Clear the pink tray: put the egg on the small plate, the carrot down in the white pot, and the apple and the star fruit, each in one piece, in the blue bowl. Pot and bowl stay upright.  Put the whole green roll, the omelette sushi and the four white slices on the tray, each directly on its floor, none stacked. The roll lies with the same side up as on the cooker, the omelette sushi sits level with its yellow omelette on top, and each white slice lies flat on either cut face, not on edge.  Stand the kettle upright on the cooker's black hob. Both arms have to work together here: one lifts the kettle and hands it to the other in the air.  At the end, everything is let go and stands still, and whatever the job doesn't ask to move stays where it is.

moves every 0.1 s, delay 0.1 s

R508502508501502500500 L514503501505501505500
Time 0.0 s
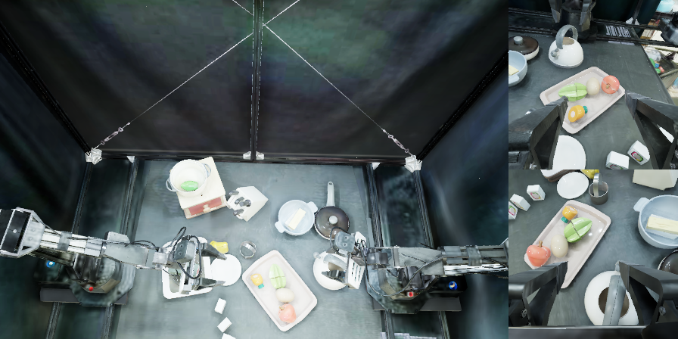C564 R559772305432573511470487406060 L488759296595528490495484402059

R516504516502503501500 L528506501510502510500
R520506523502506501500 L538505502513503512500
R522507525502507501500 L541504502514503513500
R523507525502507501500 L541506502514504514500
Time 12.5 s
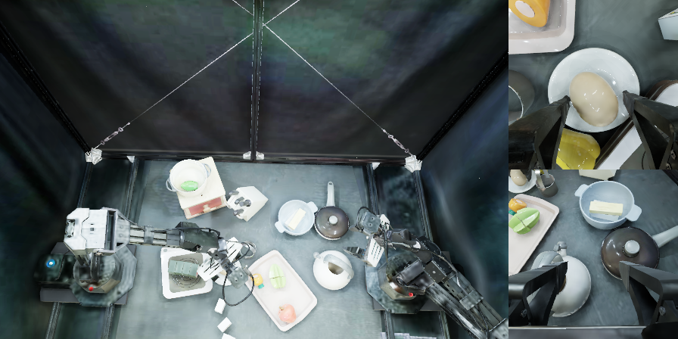C564 R578778325434570527456494410060 L484805307511598485428498430054

L532465491505496502500
L527477489504499501500
L529488486504500502500
L534492486505498503500
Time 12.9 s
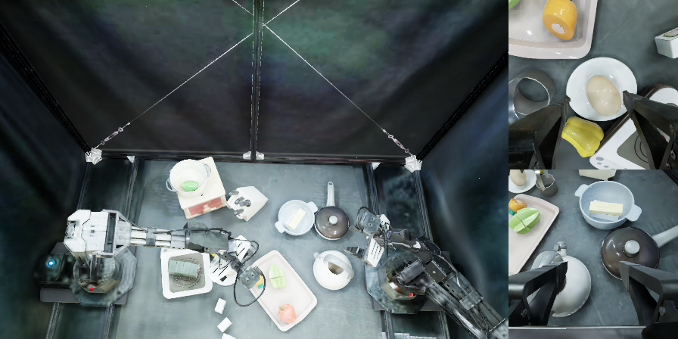C564 R578778325434570527456494410060 L491796306508599490433498426054

L529494487504498503500
L527495486503500502500
L525496488503499502500
L524496489503499501500
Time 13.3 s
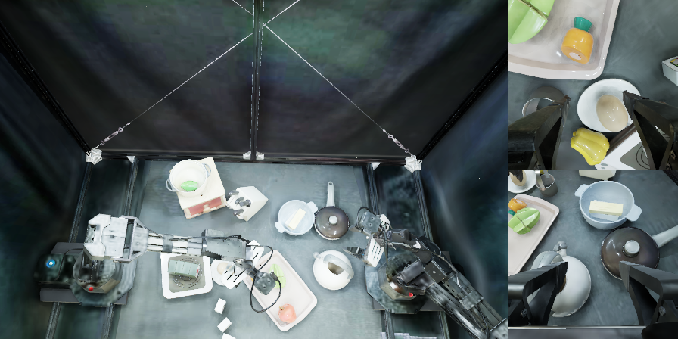C564 R578778325434570527456494410060 L499796303503600495436497424054

L521495489503499500500
L519494490
L516494491502500500500
L514494491
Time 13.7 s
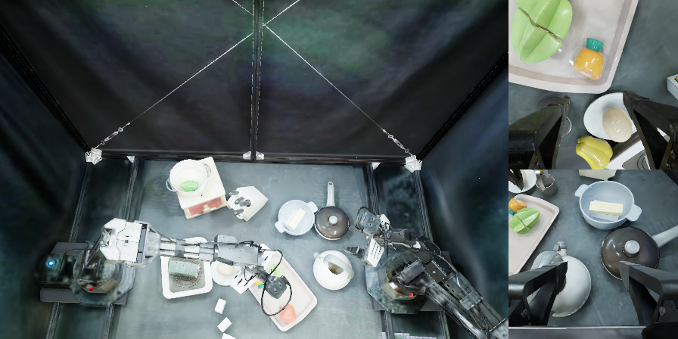C564 R578778325434570527456494410060 L505797301500600498438498422054

L513494491
L513494491501501499500
L513494491501500499500
L511493492
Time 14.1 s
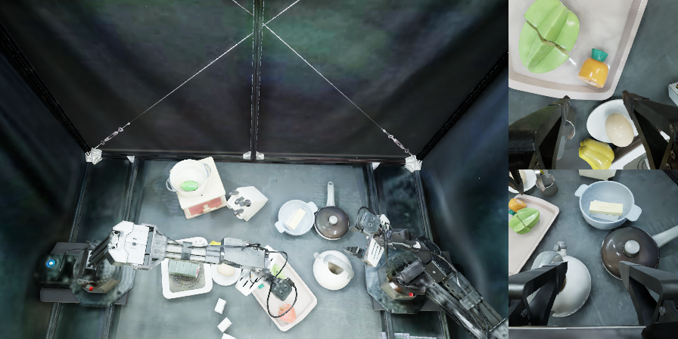C564 R578778325434570527456494410060 L508797300498600499439498421054

L508492492
L507491494
L506492494
L505492494
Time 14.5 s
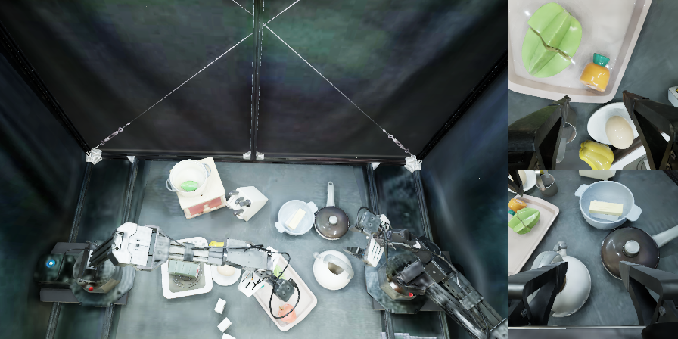C564 R578778325434570527456494410060 L509797300497600499439498421054

L505492494
L504493495
L503495497
L502496499
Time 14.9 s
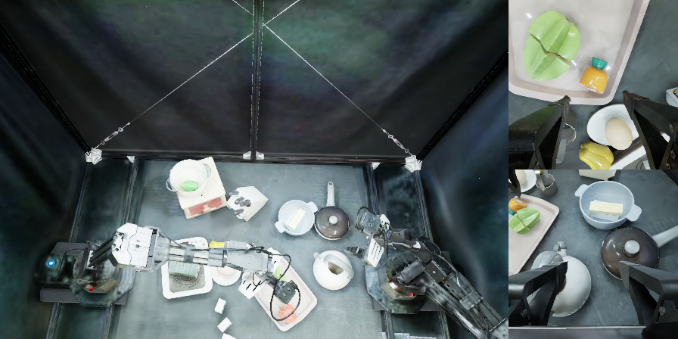C564 R578778325434570527456494410060 L510797299499600499438498421054

L501496500
L501496500
L501496500
L501497501
L501498500
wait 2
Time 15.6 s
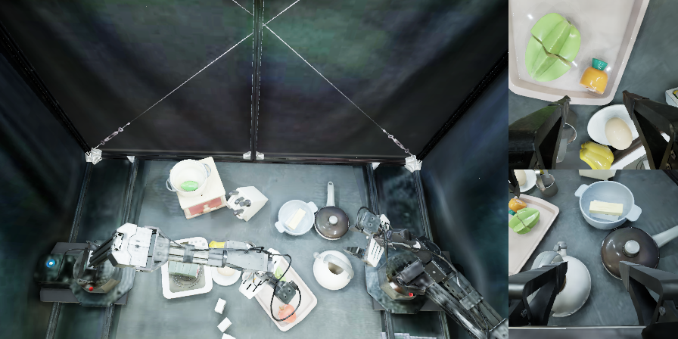C564 R578778325434570527456494410060 L510796299499600499438499421054

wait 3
L500508500
L500515499
L498519499
L496522500
L494523500501500504500
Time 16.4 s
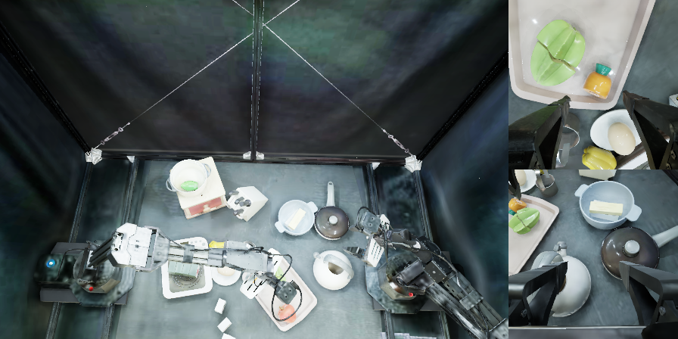C564 R578778325434570527456494410060 L512797298503600499438501421054

L493524500501500504500
L493523500501500504500
L493524500500500504500
L493524499500500504500
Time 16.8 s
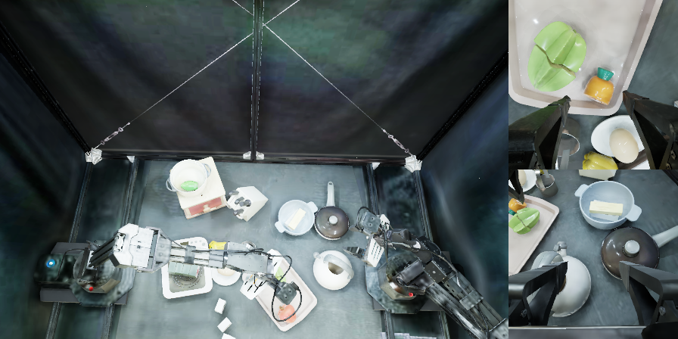C564 R578778325434570527456494410060 L512800299503600500438502421054

L493522499500500504500
L493519500500500504500
L492516499500500504500
L492515500500500504500
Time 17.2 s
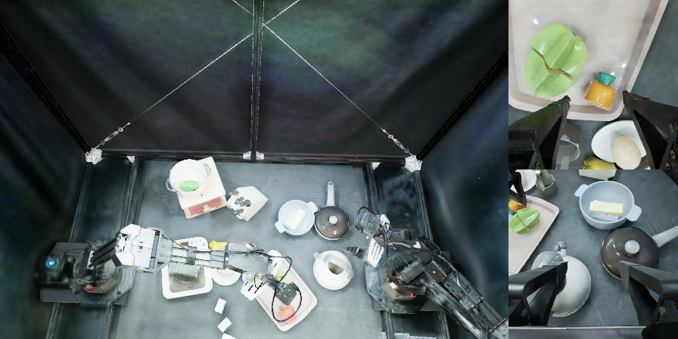C564 R578778325434570527456494410060 L512802299503600500438502421054

L492514500500500504500
L493514500500500504500
L495510500500500503500
L496507500
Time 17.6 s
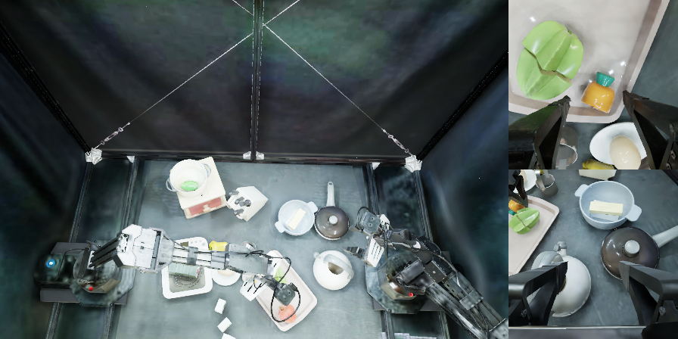C564 R578778325434570527456494410060 L511805299501600500438500421054

L497503500
L498502500
hold
hold
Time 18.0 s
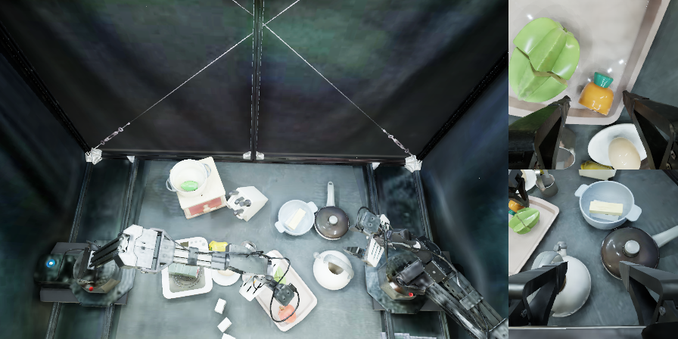C564 R578778325434570527456494410060 L510806298499600500438499421054

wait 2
L500500500500500500460
L501499500500500500460
L501499500500500500460
L501500500500500500467
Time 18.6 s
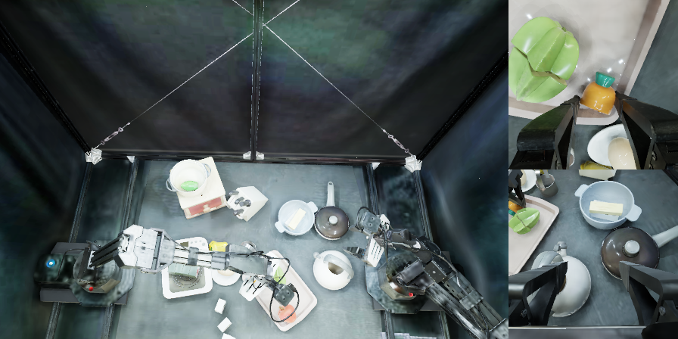C564 R578778325434570527456494410060 L510806298499600500438499421033

L501500500500500500468
L501500500500500500468
L501485500501499500490
L501470500501498499490
L500458503501490497490
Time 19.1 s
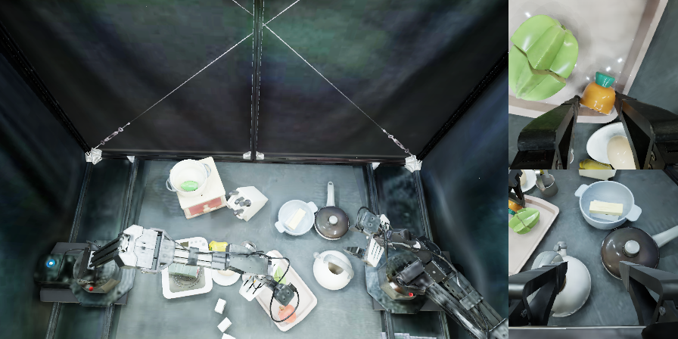C564 R578778325434570527456494410060 L509805298497600500439498421033

L500449506501483494490
L497447514502479492490
L494450518502478492490
L488455526503477493490
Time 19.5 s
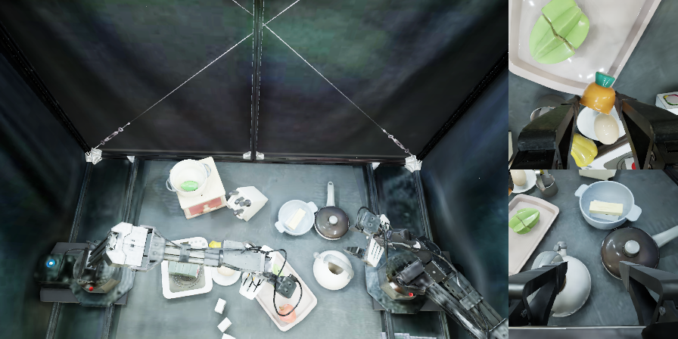C564 R578778325434570527456494410060 L508792299501600501456502410033

L484460531503476495490
L482464533503476495490
L481467534502477495490
L480470535502477494490
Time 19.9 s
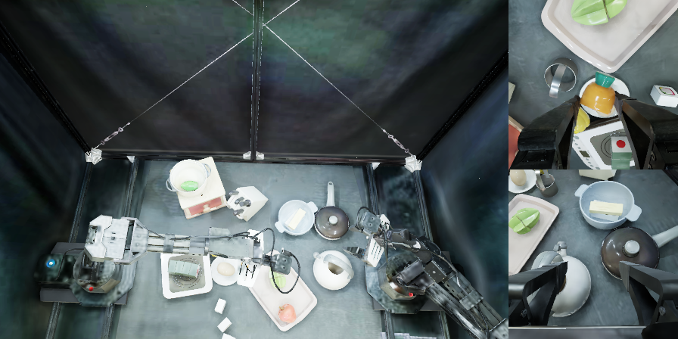C564 R578778325434570527456494410060 L503780308505600505483506402033

L479472535503477495490
L478475535503477495490
L477476536503478495490
L477477537503478495490
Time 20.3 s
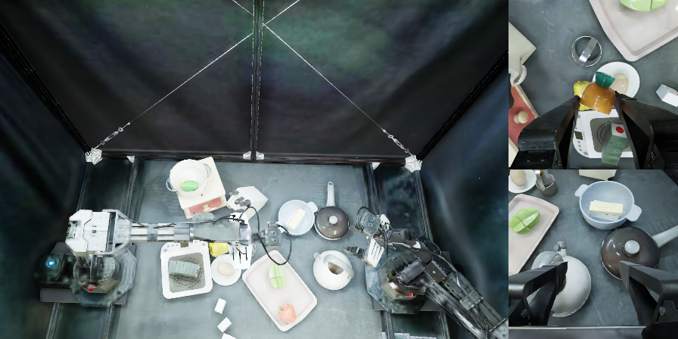C564 R578778325434570527456494410060 L497772318508599510511509401033

L477478538503477495490
L476481537503477496490
L475482537503477496490
L475484538503477496490
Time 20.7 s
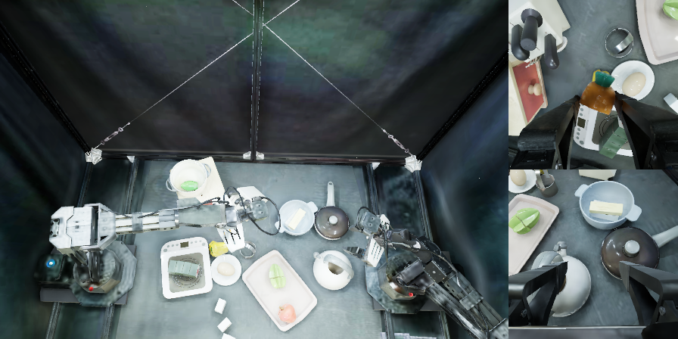C564 R578778325434570527456494410060 L489765329510598515538510408033

L475484538503477496490
L474486538503477496490
L473487538503478496490
L473489539503478496490
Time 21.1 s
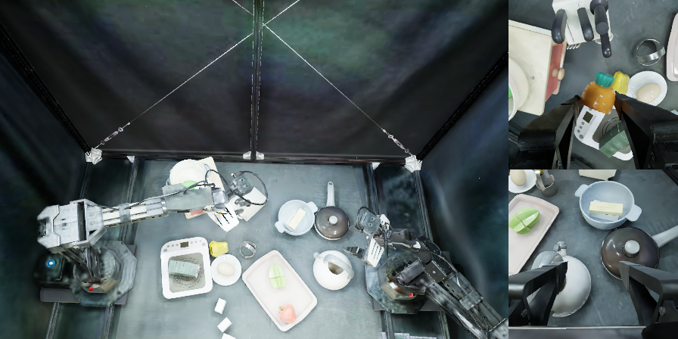C564 R578778325434570527456494410060 L482761341510597520562510422032

L473490539503477496490
L473492538503477496490
L473493538503477496490
L473495539503477496490
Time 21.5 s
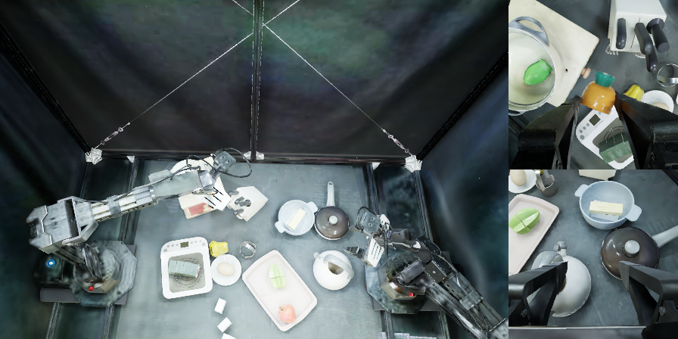C564 R578778325434570527456494410060 L473758352509597525581508442032

L473496539503477497490
L472499539503477497490
L472501538503477497490
L473505538503477496490
